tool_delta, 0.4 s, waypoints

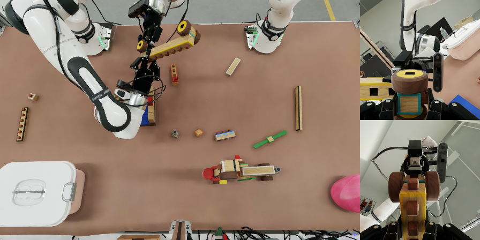R -127 614 515, 31 -30 90, -63 -78 -4, 32. L -158 637 556, -15 13 -98, -76 61 20, 43. Camera 933, -2 94 35, 100 2 0

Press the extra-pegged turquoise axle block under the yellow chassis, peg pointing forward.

R501499514498501501468 L495487523505498500460
